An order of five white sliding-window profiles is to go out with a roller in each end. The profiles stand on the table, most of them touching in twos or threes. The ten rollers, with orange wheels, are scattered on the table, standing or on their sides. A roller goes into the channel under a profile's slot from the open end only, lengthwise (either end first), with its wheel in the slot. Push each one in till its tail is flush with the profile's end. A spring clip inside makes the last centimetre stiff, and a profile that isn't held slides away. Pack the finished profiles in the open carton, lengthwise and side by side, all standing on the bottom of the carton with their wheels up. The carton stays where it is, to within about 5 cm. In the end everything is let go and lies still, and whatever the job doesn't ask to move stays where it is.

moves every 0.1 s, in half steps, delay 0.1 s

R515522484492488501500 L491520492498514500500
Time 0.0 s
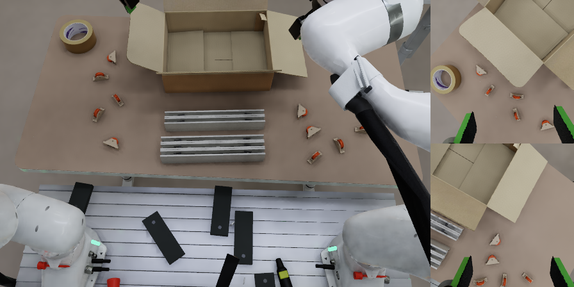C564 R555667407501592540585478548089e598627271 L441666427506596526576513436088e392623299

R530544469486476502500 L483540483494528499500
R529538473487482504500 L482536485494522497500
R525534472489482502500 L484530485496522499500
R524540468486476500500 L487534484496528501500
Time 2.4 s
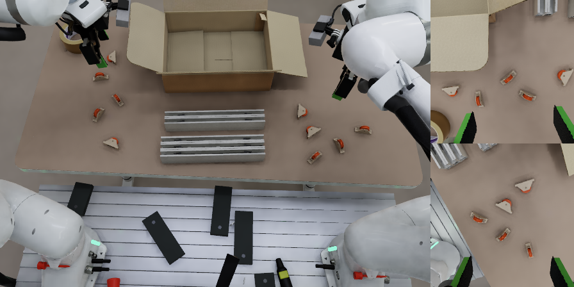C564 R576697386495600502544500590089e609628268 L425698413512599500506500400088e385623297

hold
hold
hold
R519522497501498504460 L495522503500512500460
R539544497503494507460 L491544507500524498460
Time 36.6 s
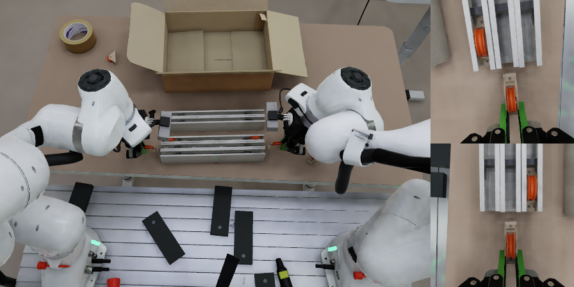C564 R547749369472596500499500600013e624628286 L444749368510599500501500400014e393630272

hold
R494502499 L508498501
R488502500500498502490 L512498502
R486502500 L512500502
R489500502 L508502501
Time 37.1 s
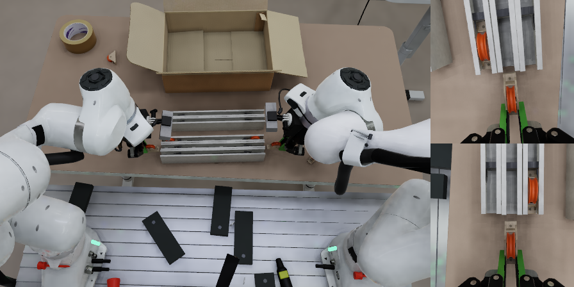C564 R546749369471596500499500600013e624628286 L445749368510599500501500400014e393630272

R493500503 L506502501
R494500501 L506500501
R494502501 L506502501
R494500501 L506502501
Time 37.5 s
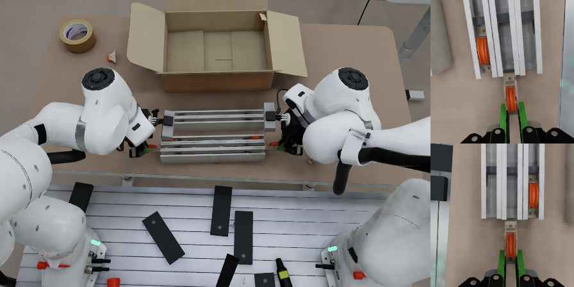C564 R545749369471596500498500600013e624627287 L446749368510599500501500400014e393630273

R494500501 L506502501e509502497
R492500501 L508502501e509502495
R491500503 L506502503
R487502502 L510502502
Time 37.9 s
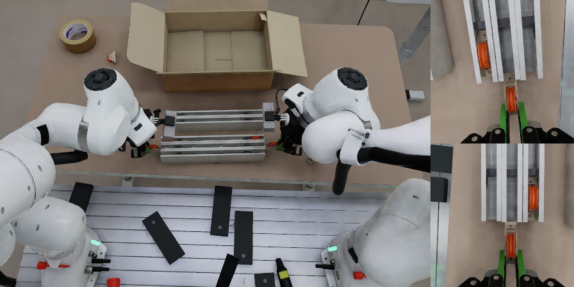C564 R544749369470596500498500600013e624627288 L447749368510599500501500400014e395630273

R484502501 L514502500
R484502499 L514504500
R487502502 L510504502
R489502502 L508504501
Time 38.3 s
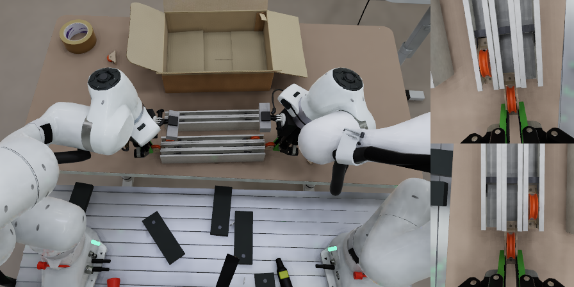C564 R542749369471596500498500600013e622627289 L449749368510599500501499400014e395629274

R487502502 L514502502
R484500499 L516502501
R484500501 L518502501
R482500501 L518502501
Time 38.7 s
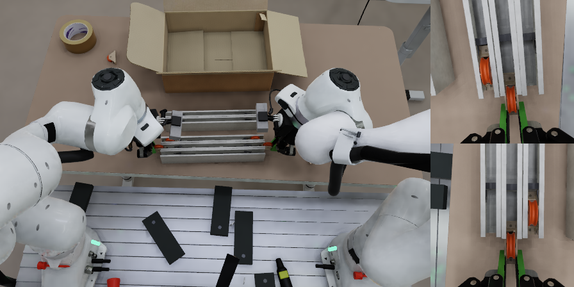C564 R540750369471596500498500600013e621626291 L451749368510599500501499400014e396629275

R482500501 L518502503
R482500501 L518502503e511500504
R486500502 L514502502e510500500
R489500502 L508500501
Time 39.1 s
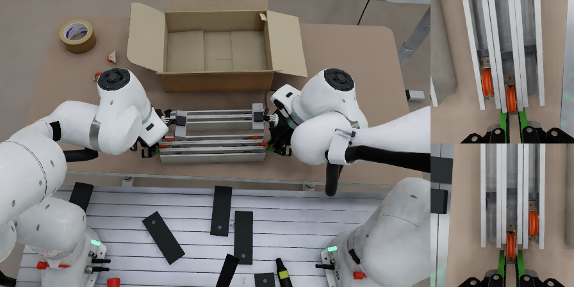C564 R537750369471596499498500600013e620626292 L454749369510599500501500400014e397628277

R496500501
hold
hold
hold
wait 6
